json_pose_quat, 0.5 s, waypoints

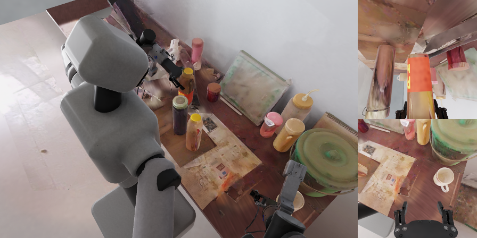R 255 -427 222, 50 24 -83, 36 -93 -4, 70. L 386 141 191, 23 -84 -49, 96 27 -1, 59. Camera -93 -424 937, 36 46 -81, 79 -61 0
{"right": {"position": [0.255, -0.427, 0.222], "rotation": [0.074, -0.941, -0.171, -0.281], "gripper": 0.070}, "left": {"position": [0.386, 0.141, 0.191], "rotation": [0.401, 0.519, 0.690, -0.307], "gripper": 0.059}}

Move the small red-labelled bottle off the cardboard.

{"left": {"position": [0.453, -0.050, 0.190], "rotation": [0.406, 0.521, 0.681, -0.317], "gripper": 0.041}}
